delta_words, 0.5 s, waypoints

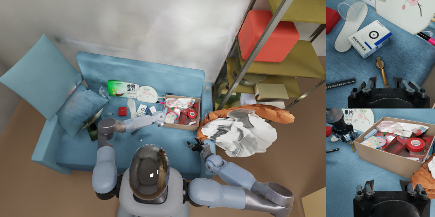R 231 1262 484, -31 62 72, 92 0 40, 60. L -64 1363 713, -18 88 44, 88 -5 47, 38. Camera 1425, 2 86 51, 100 -2 0

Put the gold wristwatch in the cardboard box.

R tipaway 0 open 1 L left 10 down 44 away 15 tipaway 0 open 1
